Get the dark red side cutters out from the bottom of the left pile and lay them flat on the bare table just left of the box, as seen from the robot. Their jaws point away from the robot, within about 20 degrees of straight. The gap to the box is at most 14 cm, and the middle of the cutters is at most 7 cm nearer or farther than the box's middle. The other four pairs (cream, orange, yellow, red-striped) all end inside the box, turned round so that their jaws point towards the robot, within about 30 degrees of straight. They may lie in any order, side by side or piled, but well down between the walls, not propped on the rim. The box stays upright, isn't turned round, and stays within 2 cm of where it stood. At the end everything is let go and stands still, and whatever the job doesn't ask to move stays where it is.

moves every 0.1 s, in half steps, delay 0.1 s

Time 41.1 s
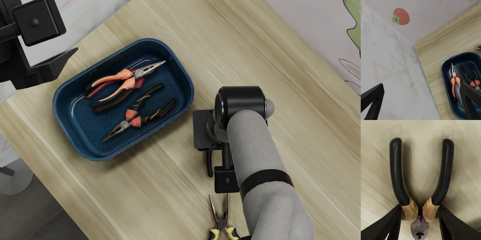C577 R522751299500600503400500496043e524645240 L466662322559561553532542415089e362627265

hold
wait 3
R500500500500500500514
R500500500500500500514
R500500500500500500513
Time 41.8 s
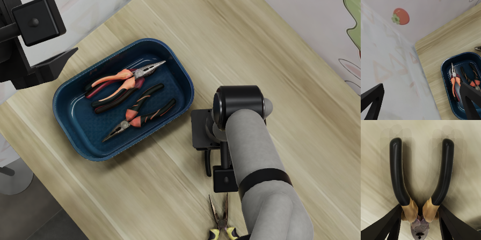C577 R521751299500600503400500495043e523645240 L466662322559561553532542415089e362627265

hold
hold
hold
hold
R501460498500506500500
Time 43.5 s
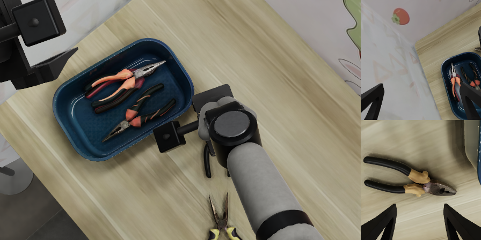C577 R521740300507600503475498597055e532637227 L466662322559561553532542415089e362627265

R490500496499580504500
R489498498499580502500
R490500496499580502500
R482500503500578503500
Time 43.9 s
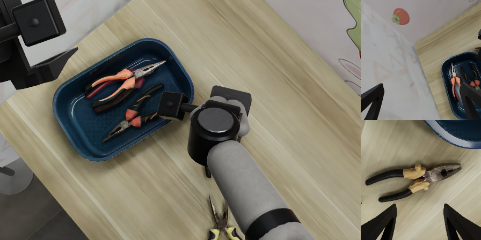C577 R523739299508600499533498594055e533642227 L466662322559561553532542415089e362627265

R487502502499580504500
R490504499499580504500
R491506495497580503500
R487508494496580505500
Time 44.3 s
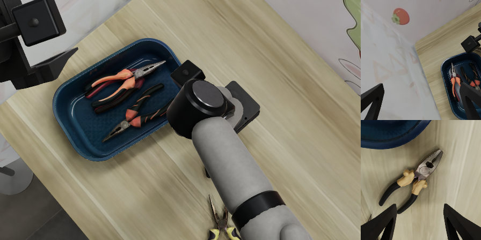C577 R523738300507600496579497561055e532653231 L466662322559561553532542415089e362627265

R481510494498578506500
R484510497499560504500
R493500499499556502500
R498492506502546501500
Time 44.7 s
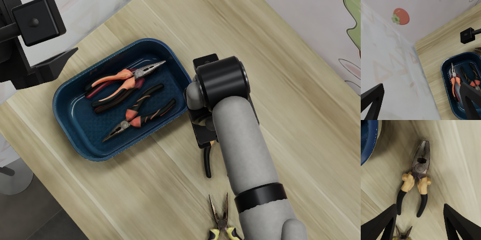C577 R521740298502600492597500525055e529662234 L466662322559561553532542415089e362627265

R515480510501540496500e472386542
R533468523506530490500e480424525
R521478518504510493500
R496496507
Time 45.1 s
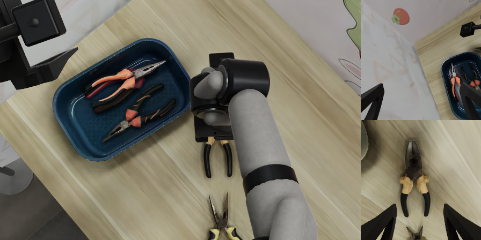C577 R522739298502600492600498505055e526648239 L466662322559561553532542415089e362627265

R492502503
R496502499
R496502499
R497502500
R493516502506500502500
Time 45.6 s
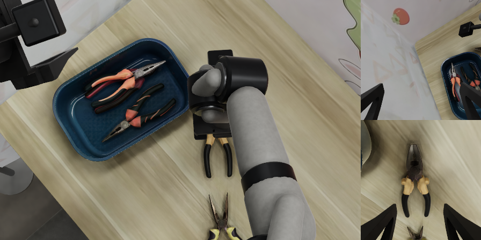C577 R522738299502600492600498505055e525648240 L466662322559561553532542415089e362627265

R492528503514500502500
R489540504514500502500
R497548497508500499500e493500502
R500544500e483492514
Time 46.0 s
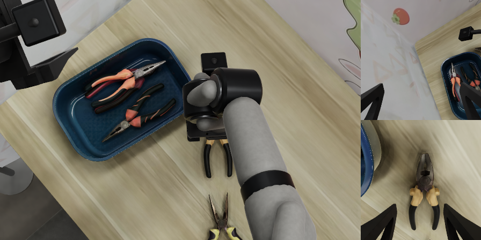C577 R519744300500600499600500505055e526650238 L466662322559561553532542415089e362627265

R500530503
R499506520
R501508511
R505504507e489488509
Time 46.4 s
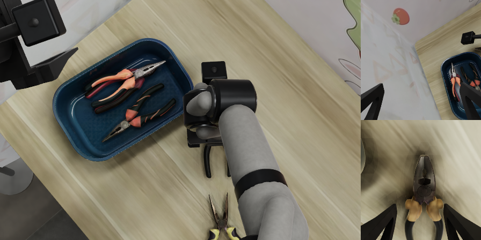C577 R519750300500600500600500505055e524651240 L466662322559561553532542415089e362627265

R503500505e491486508
R497498503
R502492510
R502494507
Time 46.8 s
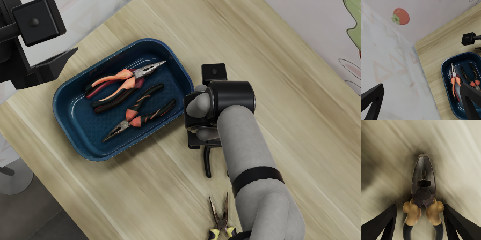C577 R519752299500600499600500505055e523650241 L466662322559561553532542415089e362627265

R502494507
R500496506
R497498503
hold
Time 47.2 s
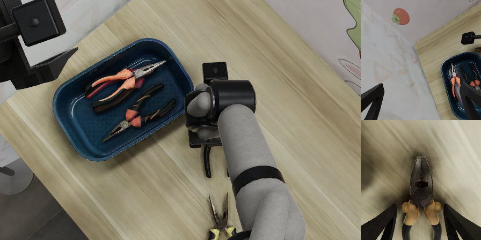C577 R520751300500600500600500505055e523650241 L466662322559561553532542415089e362627265

hold
hold
R500500500500500500460
R500500500500500500460
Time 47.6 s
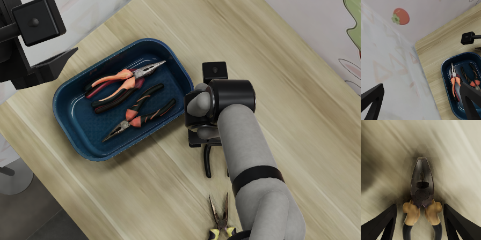C577 R519751300500600500600500505055e523650241 L466662322559561553532542415089e362627265

R500500500500500500460
R500500500500500500460
R500500500500500500460
R500466497
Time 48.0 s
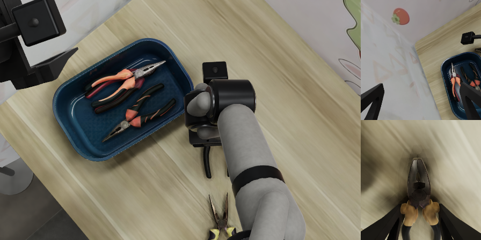C577 R520751300500600500600500505043e523650241 L466662322559561553532542415089e362627265

R500430494
R501392498501496498490
R514380496498494496490e491394486
R489420498498462496490e479412500
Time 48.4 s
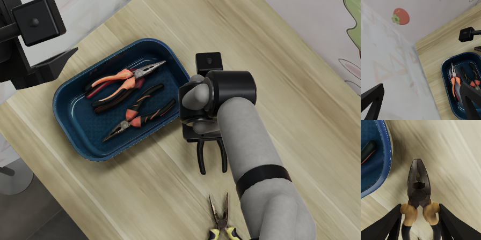C577 R517737300498600501600502507043e524641239 L466662322559561553532542415089e362627265

R461464506501432496490
R432496502498420499490
R430504498497420500490
R444498504500422497490
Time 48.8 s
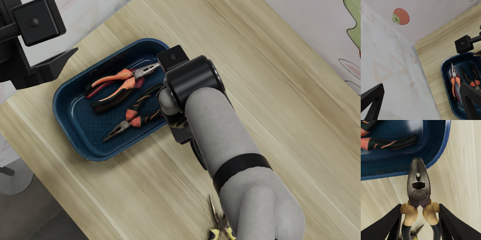C577 R508730301499600500587501549043e520629240 L466662322559561553532542415089e362627265

R448496505500422497490
R445500500500422497490
R443500501500422497490e479478506
R446500501498422496490e481484507
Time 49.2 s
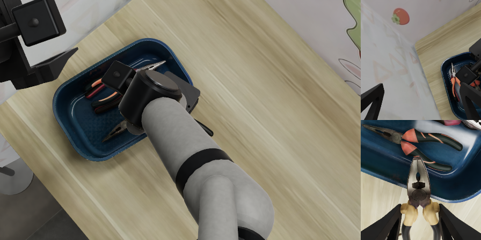C577 R496730302499600501549499587043e515622242 L466662322559561553532542415089e362627265

R470502498498454499490e496496502 Le500500500
R469502496498454499490
R481504497498470499490e500500500 Le500500500
R472502499500456497490
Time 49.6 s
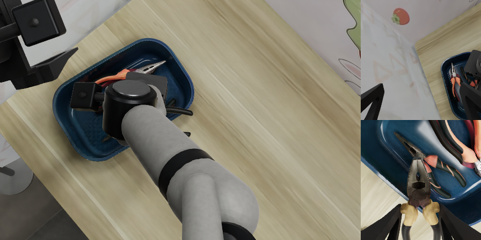C577 R488730303499600501513499599043e512621242 L466662322559561553532542415089e362627265

R481502497498468499490e499502502 Le500500500
R463502497498452499490
R479502497498468499490e500506503 Le500500500
R475506502498456499490
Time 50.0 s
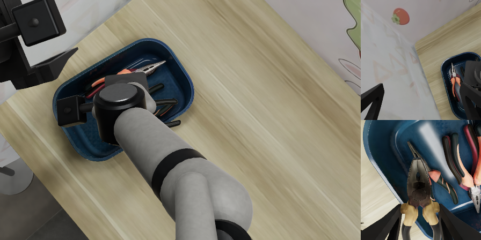C577 R482730303499600501485499599043e511620243 L466662322559561553532542415089e362627265

R487508502500470497490e505512504 Le500500500
R482512503500460497490
R486524498498458499490
R486532498499458502490
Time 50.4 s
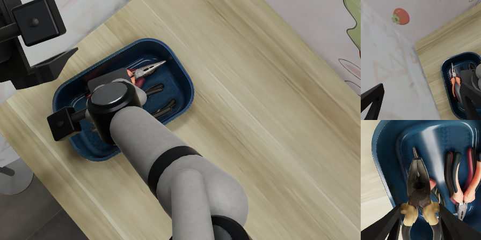C577 R478731304500600502459499591043e511622244 L466662322559561553532542415089e362627265

R501530496499474502490
R504522498500486500490
R502510501500494500490
R498506499
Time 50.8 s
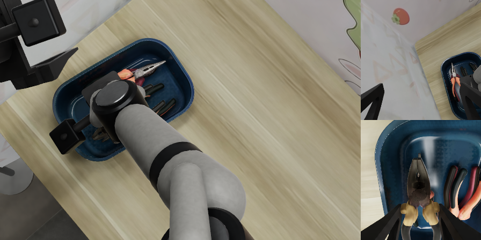C577 R477735303500600500444500583043e510624246 L466662322559561553532542415089e362627265

R501504498
R506504500
R506504500
R504504498
R504504498
R503504500
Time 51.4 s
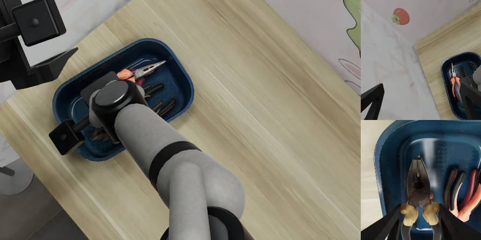C577 R477735303500600500443500582043e510625246 L466662322559561553532542415089e362627265

hold
hold
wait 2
R500514500
R499528502
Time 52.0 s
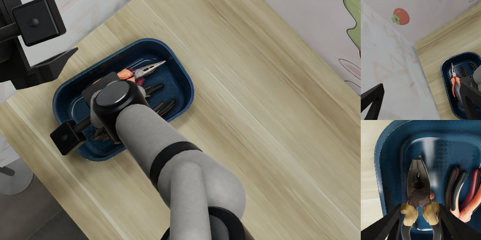C577 R477736303500600500443500582043e510625246 L466662322559561553532542415089e362627265

R497536500
R493536502500498500490
R495532503
R496528502
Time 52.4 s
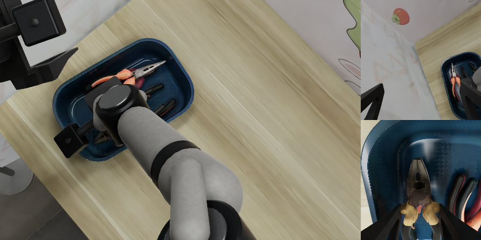C577 R477743303500600500442500582043e510630248 L466662322559561553532542415089e362627265

R497520503
R497516503
R499508502
R499504502
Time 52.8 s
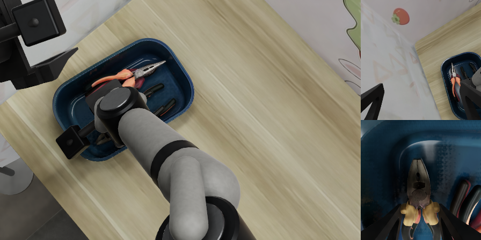C577 R477746303500600500442500582043e510633249 L466662322559561553532542415089e362627265

hold
hold
R499500502503500500514
R499500502503500500510
R500500500500500500509
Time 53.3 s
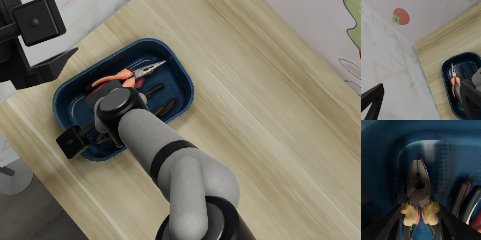C577 R477747304500600501443499582043e510633249 L466662322559561553532542415089e362627265

hold
hold
hold
hold
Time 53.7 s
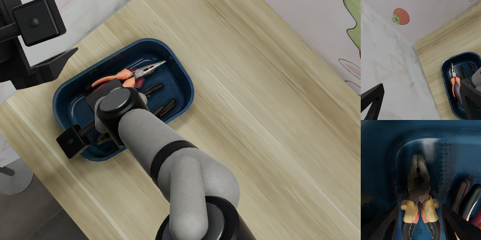C577 R477747304500600501443499582050e510633249 L466662322559561553532542415089e362627265

R501466498
R500434497
R508416528499506502500
R524420558498512499500
R521458582499516502500
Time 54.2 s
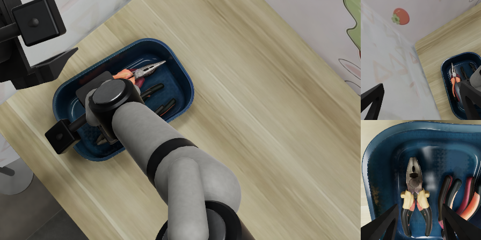C577 R474738304497600500442499582050e510627247 L466662322559561553532542415089e362627265

R509492590499516504500
R496510571498514506500
R481508547496506507500
R484502531498502506500e494530513
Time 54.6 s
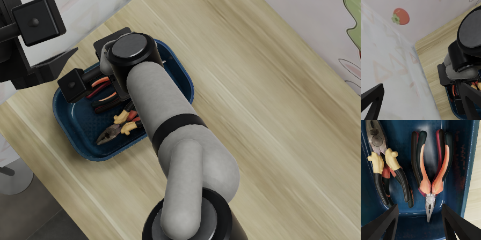C577 R480733322497600500453499588050e507632251 L466662322559561553532542415089e362627265

R496500523e499522507
R499502507
R503500503
R496498502
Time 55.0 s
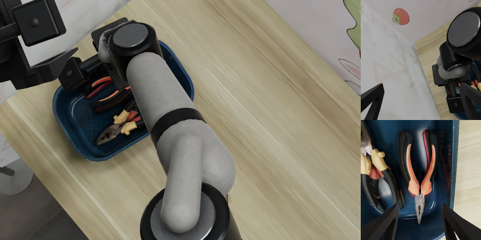C577 R479733326495600499454499589050e506636253 L466662322559561553532542415089e362627265

R496498502
hold
hold
hold
hold
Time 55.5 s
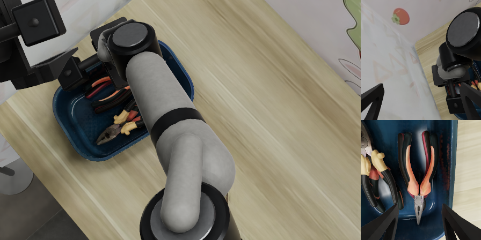C577 R478733326495600499454499589050e506636253 L466662322559561553532542415089e362627265

hold
R501508498500502500500
R504516498501504498500
R504516498
R507518498500504497500
R506520500
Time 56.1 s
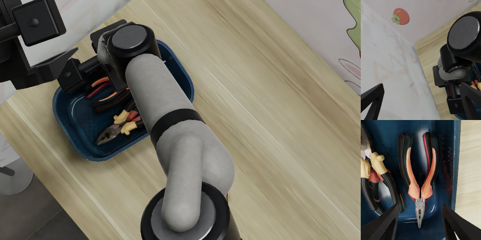C577 R478735325495600498455499589050e506637253 L466662322559561553532542415089e362627265

R506518500
R503518500500504500500
R503520503
R503516500
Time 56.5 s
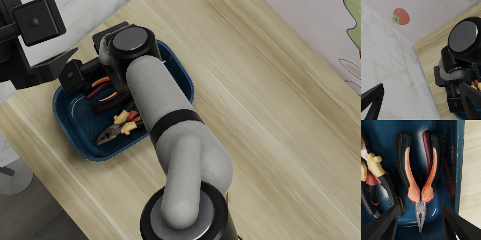C577 R478737325495600498456500590050e505639254 L466662322559561553532542415089e362627265

R503516500
R502518501
R503518500
R501518498
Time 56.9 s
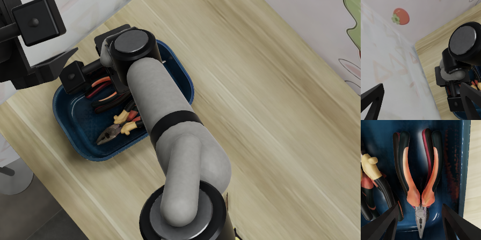C577 R479741325495600498457500590050e505642254 L466662322559561553532542415089e362627265

R500518500
R501516498
R500516500e508518497
R502520501e508522497
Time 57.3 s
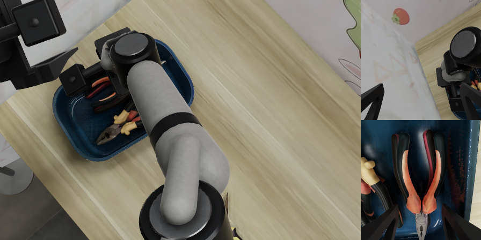C577 R478743325495600498457500590050e505643254 L466662322559561553532542415089e362627265

R500516500
R505514497
R507514498
R504512498
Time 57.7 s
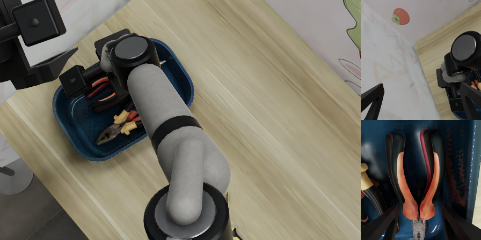C577 R478746326495600499457499590050e505647254 L466662322559561553532542415089e362627265

R504506498
hold
hold
R503502500
R503502500
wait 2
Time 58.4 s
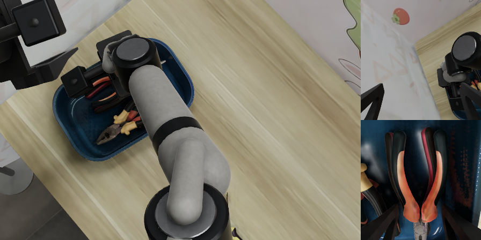C577 R478747325495600499457499590050e506647254 L466662322559561553532542415089e362627265

hold
R503500500500502500460
R503500500500502500460
R501500498500500500462
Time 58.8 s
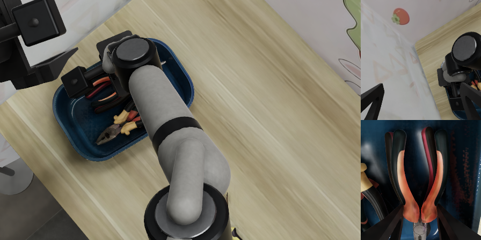C577 R479747325495600499457499590038e505647254 L466662322559561553532542415089e362627265

R500500500500500500463
R500502500500500500463
R501502498500500500463
R504460495
R507418492
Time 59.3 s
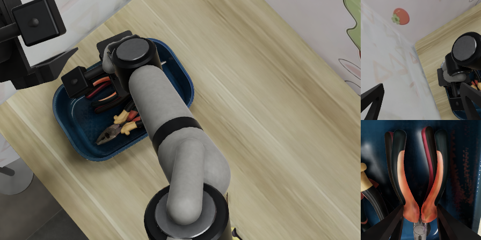C577 R478747325495600498457499590038e506646254 L466662322559561553532542415089e362627265

R522390487502490501490
R546388484503480497490
R586438459501452496490
R610478450501430496490e548482460
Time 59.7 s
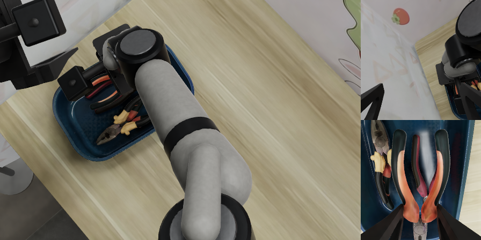C577 R480731322494600498450499587038e510634250 L466662322559561553532542415089e362627265

R617500445501424498490e546504466
R610504444500426503490
R595500445500422506490
R591498444499422504490
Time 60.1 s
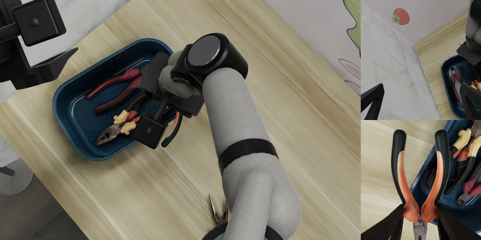C577 R504728309499600496409501541038e519632243 L466662322559561553532542415089e362627265

R580522448499432504490
R575546451499442502490
R533582468499466504490
R499600489499490504490
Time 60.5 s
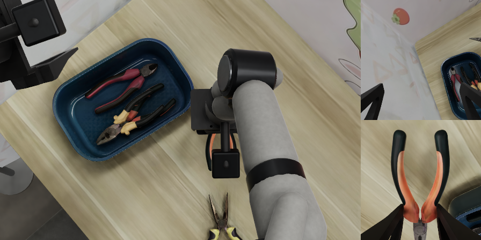C577 R522734299502600496400502497038e524638239 L466662322559561553532542415089e362627265

R485584502
R480558504
R489532504
R498520506
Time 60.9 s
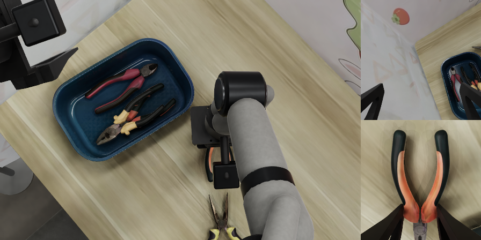C577 R521749298500600495400500495038e525649240 L466662322559561553532542415089e362627265

R496510502
R495504503
R493502502
R493500502
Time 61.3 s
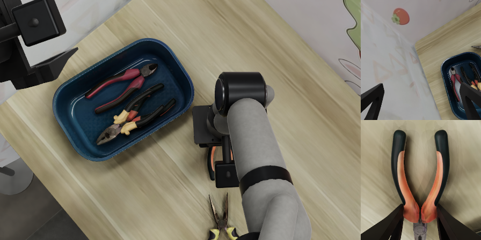C577 R522750299501600496400501495038e524650241 L466662322559561553532542415089e362627265

R496500502
R496500502
hold
R496500502
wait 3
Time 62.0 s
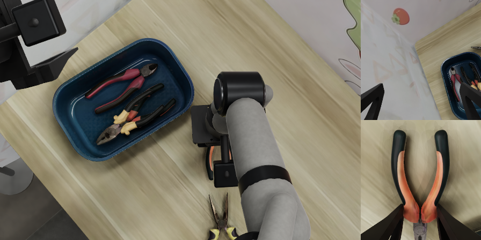C577 R521750299501600496400500495038e524650241 L466662322559561553532542415089e362627265

hold
R500500500500500500519
R500500500500500500519
R500500500500500500517
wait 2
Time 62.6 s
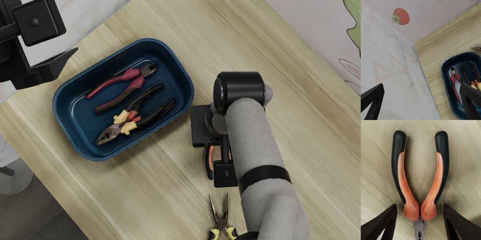C577 R521750299500600496400500494054e524650241 L466662322559561553532542415089e362627265

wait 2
R503460500500506500500
R506422500501514498500
R514432502503544497500
R528466501502572494500
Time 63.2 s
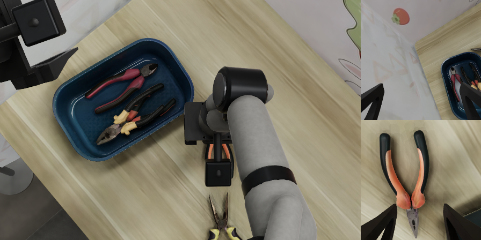C577 R518743299497600496400497503054e526646239 L466662322559561553532542415089e362627265

R522496493500582494500
R517502486498580496500
R508496491501580496500
R514492493501582496500
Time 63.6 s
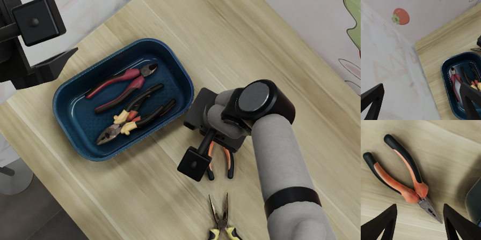C577 R519742300497600499413498550054e529642233 L466662322559561553532542415089e362627265

R513494488498580496500
R513496488498580496500
R506496490497580497500e516504469
R504498490498580499500e514512478
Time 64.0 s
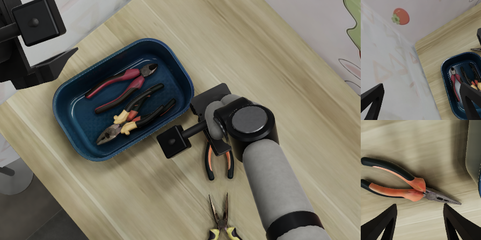C577 R520740300500600502461498592054e533640226 L466662322559561553532542415089e362627265

R498496496500582500500
R490502494497580500500
R489498498497578500500
R490496502500578500500
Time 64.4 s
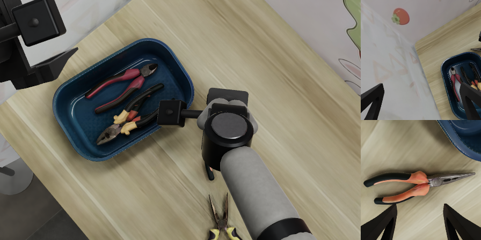C577 R522740299503600500520500598054e534643225 L466662322559561553532542415089e362627265

R487498502500578500500
R491502498497578500500
R491502498497578500500
R491504498499580502500
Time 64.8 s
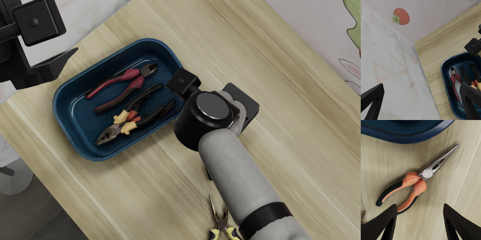C577 R522739299504600498564499576054e533649228 L466662322559561553532542415089e362627265

R488506495497578503500
R485510493495576506500
R486510495495560503500
R496498502497554500500
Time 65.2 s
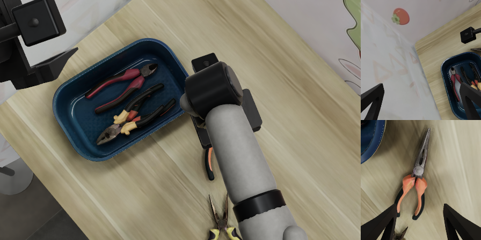C577 R522739299503600495595499530054e530663232 L466662322559561553532542415089e362627265

R499490507500546500500
R515482507501540496500e474378541
R535468520505530488500e482418527
R528474517504510490500
